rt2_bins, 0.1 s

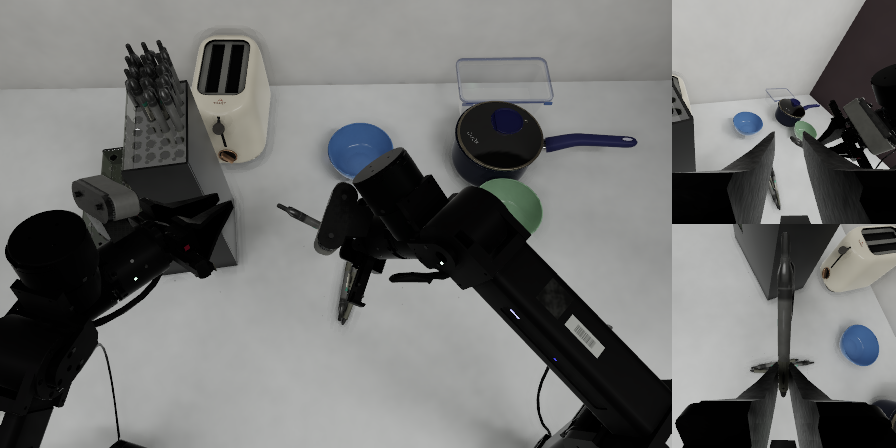R 293 -8 268, 34 47 -81, 92 -34 19, 9. L 284 140 378, 70 -67 -24, -56 -73 39, 25. Camera 0 0 902, 44 1 -90, 0 -100 -1

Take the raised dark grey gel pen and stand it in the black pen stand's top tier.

0 126 125 133 137 134 118 255 125 117 125 122 135 129 180
